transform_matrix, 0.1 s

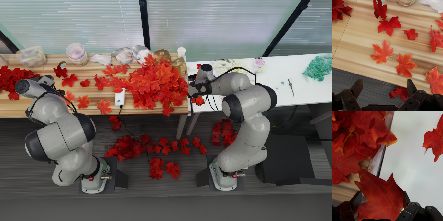R 504 -278 72, -2 0 -100, 30 -95 0, 79. L 420 658 248, 37 10 -93, 26 -97 0, 87. Camera -175 -14 1323, 41 -3 -91, -2 -100 2
right matrix: 0.953 0.304 -0.018 0.504 0.304 -0.953 -0.002 -0.278 -0.018 -0.004 -1.000 0.072; gripper: 0.079
left matrix: 0.894 0.258 0.367 0.420 0.239 -0.966 0.097 0.658 0.379 0.001 -0.925 0.248; gripper: 0.087

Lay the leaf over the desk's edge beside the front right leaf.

right matrix: 0.960 0.281 0.002 0.505 0.281 -0.960 -0.004 -0.314 0.001 0.004 -1.000 0.062; gripper: 0.062
left matrix: 0.894 0.256 0.368 0.420 0.237 -0.967 0.096 0.658 0.380 0.002 -0.925 0.248; gripper: 0.088
